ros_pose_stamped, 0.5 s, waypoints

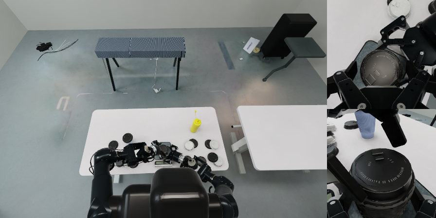R 344 -9 64, 45 78 -44, 87 -50 0, 83. L 348 -12 115, 29 -50 -82, -87 -50 0, 87. Camera 56 4 1252, 49 -1 -87, -2 -100 1
right_pose: {position: {x: 0.3443, y: -0.0093, z: 0.0636}, orientation: {x: -0.735, y: -0.424, z: -0.459, w: 0.264}}
right_gripper: {position: 0.0835}
left_pose: {position: {x: 0.3483, y: -0.0121, z: 0.1146}, orientation: {x: 0.825, y: -0.478, z: 0.261, w: 0.152}}
left_gripper: {position: 0.0869}

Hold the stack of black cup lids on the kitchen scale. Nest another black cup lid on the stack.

right_pose: {position: {x: 0.3253, y: -0.0448, z: 0.0695}, orientation: {x: -0.747, y: -0.433, z: -0.438, w: 0.250}}
right_gripper: {position: 0.0874}
left_pose: {position: {x: 0.3351, y: 0.0106, z: 0.1176}, orientation: {x: 0.807, y: -0.466, z: 0.313, w: 0.183}}
left_gripper: {position: 0.0874}
